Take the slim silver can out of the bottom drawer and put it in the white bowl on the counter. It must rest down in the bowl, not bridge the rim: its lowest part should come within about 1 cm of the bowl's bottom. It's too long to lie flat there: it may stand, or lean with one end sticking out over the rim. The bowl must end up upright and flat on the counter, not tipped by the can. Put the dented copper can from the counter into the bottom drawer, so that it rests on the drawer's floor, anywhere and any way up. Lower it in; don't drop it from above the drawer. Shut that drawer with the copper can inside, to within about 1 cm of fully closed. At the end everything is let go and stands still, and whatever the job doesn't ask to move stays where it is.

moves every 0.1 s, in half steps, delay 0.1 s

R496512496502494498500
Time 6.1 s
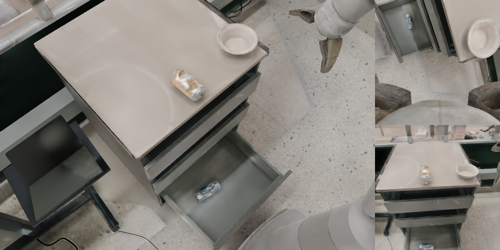C563 R580664392469595511539523411176e652629311

R491524491504486498500
R487540483508476495495
R484550479509472493495
R482556475509470493494
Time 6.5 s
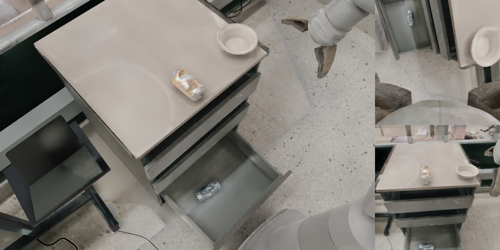C563 R578669391470595511549525416174e652629310

R482558475509468493500
R484558475509468491495
R482560475509468491500
R480560476509466493494
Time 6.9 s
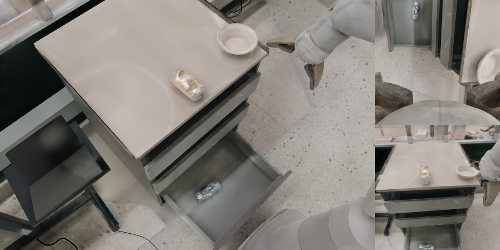C563 R573683386473596510571527435166e653629307

R482558475511466493500
R482558475511468493495
R482558475509468491500
R482560475509466491494
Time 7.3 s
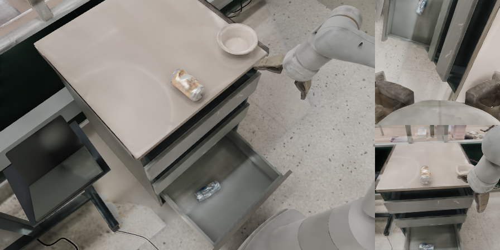C563 R569696381475596511586527457160e652629306

R478560476509466493500
R478560476509468493495
R478560476509466493500
R480562474509466491494
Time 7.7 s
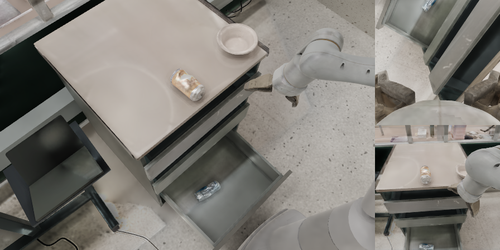C563 R564709376477596513595525482154e651629307

R480564476509466491495
R478564476509466491494
R478564476509466491500
R478562474509466493495
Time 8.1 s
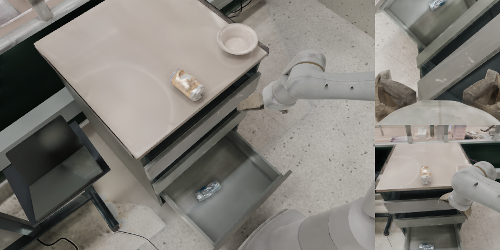C563 R560721372479597515598520508147e649629309

R478562474509466493500
R478564476509466491495
R478564476509466491500
R478564474509466493494
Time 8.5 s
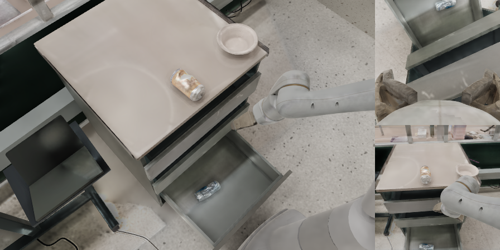C563 R556734367480596518593513534141e645629314

R478564474510464495500
R478564474508464497495
R478564474508464499500
R480564474508464501494
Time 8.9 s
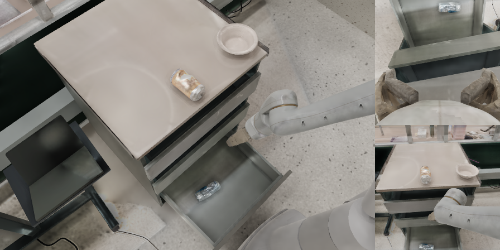C563 R551747363477595520581508558134e640631320

R480564474508464501495
R480566474508464501494
R480566474508464501500
R480566474508464499495
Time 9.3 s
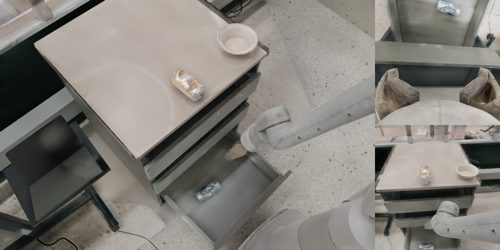C563 R546760358470593520563504578127e634632327

R480564472508464499500
R480566470508464501495
R480566472508464501500
R482566471508464501494
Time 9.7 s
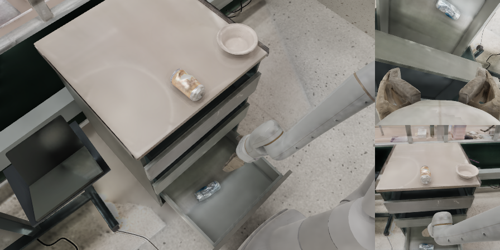C563 R542772354464591518540498592122e626637336

R482566471506464502500
R484568471506466500494
R482568471508466499500
R482568471508466501495
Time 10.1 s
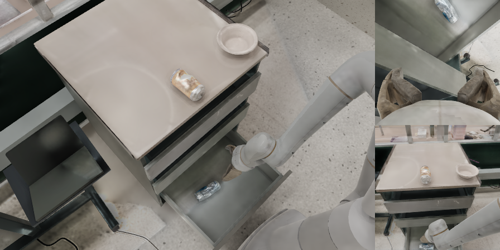C563 R537785349458590514513491599114e617645349

R482568471506466502500
R484570473506466500495
R484568477508464501500
R484568479508464501494
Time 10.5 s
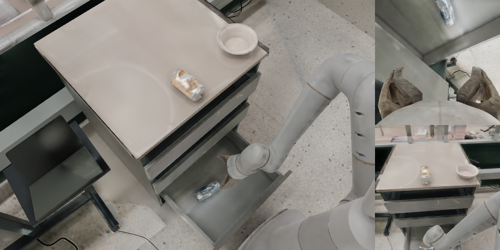C563 R532798344453588508487483598109e608657361

R486570481508466499495
R487570483508466501494
R487570485508466501500
R491568487506470500500
